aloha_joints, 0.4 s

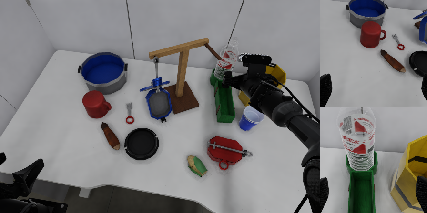R joints 5 107 -69 -67 7 68, 516 -240 183, 81 4 -58, 7 -100 3, 95. L joints -3 0 -29 -3 65 -6, 101 295 257, 84 -8 -54, -1 -99 14, 100. Camera 20 -46 716, 52 9 -85, 17 -98 0
[-0.057, -0.001, -0.510, -0.051, 1.135, -0.105, 1.00, 0.095, 1.876, -1.208, -1.169, 0.120, 1.194, 0.96]

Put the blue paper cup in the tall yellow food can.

[-0.057, -0.001, -0.510, -0.051, 1.135, -0.105, 1.00, -0.141, 1.690, -0.848, -1.383, -0.169, 1.198, 0.96]
